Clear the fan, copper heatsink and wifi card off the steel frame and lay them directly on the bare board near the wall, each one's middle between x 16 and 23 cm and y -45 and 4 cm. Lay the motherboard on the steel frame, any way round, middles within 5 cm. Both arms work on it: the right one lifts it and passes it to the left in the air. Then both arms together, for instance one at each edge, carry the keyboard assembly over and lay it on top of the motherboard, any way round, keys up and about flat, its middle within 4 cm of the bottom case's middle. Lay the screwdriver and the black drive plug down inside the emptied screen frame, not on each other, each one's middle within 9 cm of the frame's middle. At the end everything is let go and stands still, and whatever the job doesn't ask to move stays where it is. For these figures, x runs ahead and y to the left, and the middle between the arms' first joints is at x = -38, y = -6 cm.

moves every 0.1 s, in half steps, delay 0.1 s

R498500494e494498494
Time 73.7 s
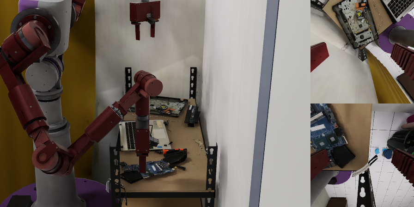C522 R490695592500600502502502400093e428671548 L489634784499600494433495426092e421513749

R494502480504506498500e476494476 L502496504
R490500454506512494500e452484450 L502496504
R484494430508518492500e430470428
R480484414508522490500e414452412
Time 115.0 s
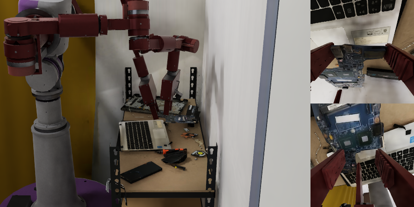C522 R514692698492600502478500402043e487592616 L501703715529595492505507600070e462543742

R520534466500458488500 L456498610488470502490
R518554468500466490500 L454502612498468500490
R512570478500478494500 L454506612506468500490
R506556486500486496500 L454510610512470502490e490508480
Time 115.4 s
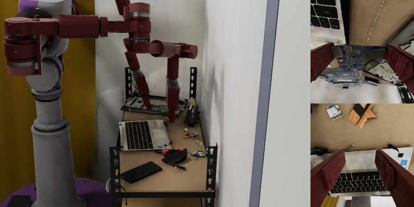C522 R517701692499600501504501400043e488594612 L492703740530595495481511598070e458540740

R502538492500492498500 L454512612516468502490e500514486
R500518496e500524496 L456518600514470502490
R498504500e500518496 L460524588510476502490
L470530566506484502490
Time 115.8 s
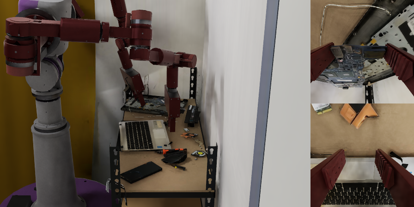C522 R518708691500600500509500400043e488598611 L483706762528595510460502592070e458543737

L478534546502492500490
L488524522
L494514508
L500506502e512504512
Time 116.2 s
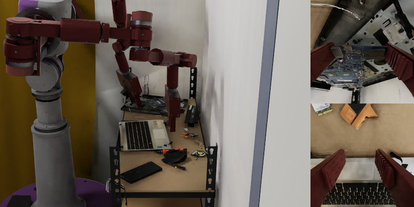C522 R518708691500600500509500400043e488599611 L478712770527595514455500589070e463550737

Le508498512
hold
hold
hold
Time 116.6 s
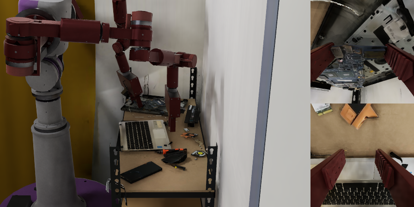C522 R518708691500600500509500400043e488599611 L479712770527595514456500590070e464551738

hold
hold
L500500500500498500523
L500500500500498500523
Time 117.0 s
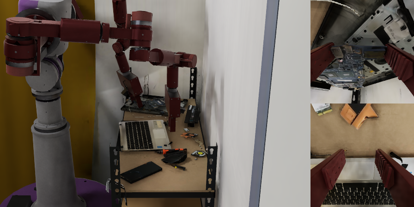C522 R518708691500600500509500400043e488599611 L479712770527595514455500589074e464551738

L500500500500500500515
hold
hold
hold
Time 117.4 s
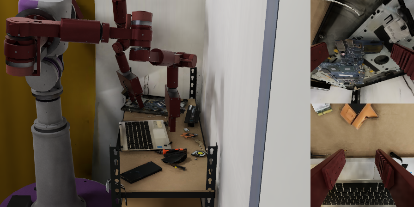C522 R518708691500600500509500400043e488599611 L479712770527595514455500589092e464550738

L500488498
L500476498
L494464474490480500500
L486458450482462500500e488436554
L480470414470440498500
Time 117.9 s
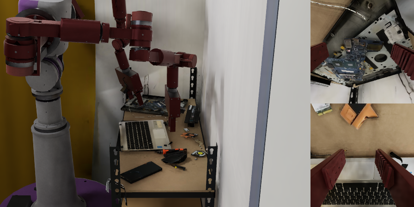C522 R518708691500600500509500400043e488599611 L478707767526596512447504584092e462544742

L472484390460420498500
L468492382458416498500
L468492382460416498500
L470498396466412500500
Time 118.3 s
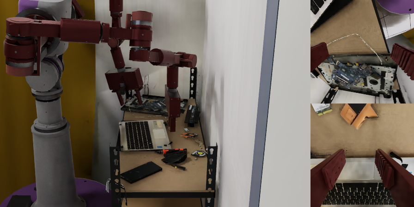C522 R518708691500600500509500400043e488599611 L472703744524597499410523537092e463538750

L474504410472410502500e510520484
L474510422478410504500
L476514430484408508500
L478516432484408508500
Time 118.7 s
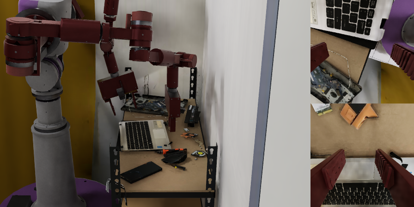C522 R518708691500600500509500400043e488599611 L467704726524597498409522466092e464541746

L480514432484406508500e502526470
L478514434484406508500
L476514432484406508500
L478514434486412508500
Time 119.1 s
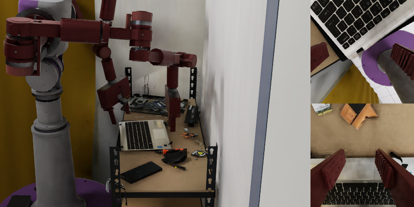C522 R518708691500600500509500400043e488599611 L463707711519598501454510412092e464546740

L480514436486414508500e534546502
L484510454490438506500e532538508
L488508472494462504500
L494504486496482502500
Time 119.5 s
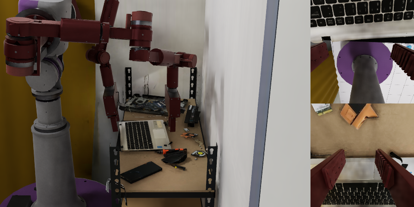C522 R518708691500600500509500400043e488599611 L460709700513599502505501400092e468554739

L496502496
hold
hold
hold
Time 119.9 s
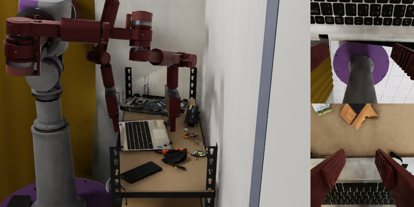C522 R518708691500600500509500400043e488599611 L460709699513599502510500401092e468554738

R500514500 L500508500500502500500
R498526498 L500518500500504498500
R496538498 L496528502
R496546498 L496536502502504500500
R496534500 L498526502
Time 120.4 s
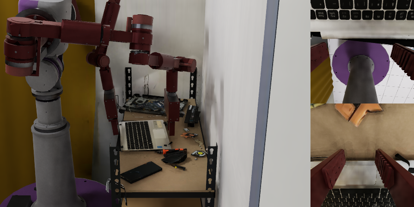C522 R517713691500600501509501400043e488602611 L459714699513599501509500400092e470558738

R498516500 L498512500
R500506500 L498504500
Re498512500
hold
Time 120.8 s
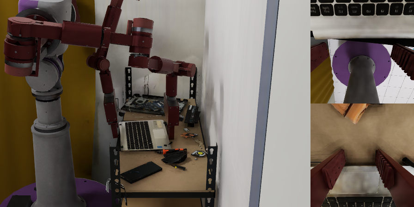C522 R517717691500600500510500400043e487605612 L459716699513599501507500400092e471561738

hold
hold
hold
R498500500498500500500 L504500500498498500500
R496500500 L508500500
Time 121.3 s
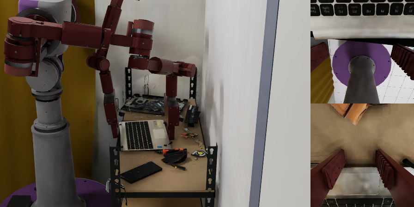C522 R517717690500600500509500400043e487606612 L459716699513599501508500400092e472562738

R492500498 L514500502500498500500
R490500498 L518500502500496500500
R486500500 L518500502
R484500498 L516500502
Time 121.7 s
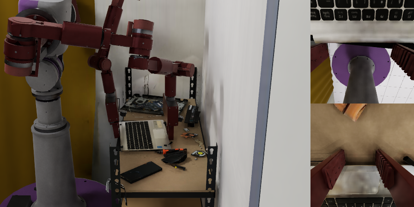C522 R516717690501600500509500400043e487606612 L460716699512599500508499400092e472561739

R490494500 L512494502
R500500500 L500500500500500500500
R500500500 L500500500500500500500
R494498502 L512500504
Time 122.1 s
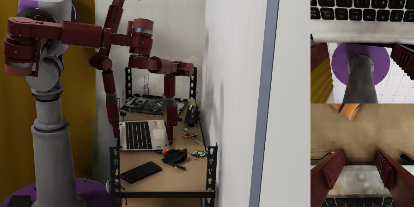C522 R516717689501600500509499400043e487605611 L460716699511599500508499400092e473561740

L506500502
hold
hold
R494500502 L506500500
R492500500 L508500500
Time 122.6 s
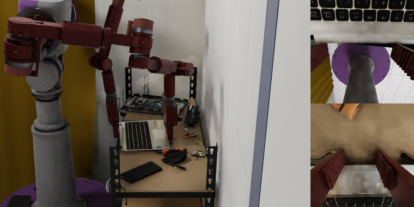C522 R516717689502600500508499400043e487605611 L460716699511599500508499400092e473561740

R494496500 L504496502
R496492502 L504492502
R496482502 L504480500
R496472500 L504472500
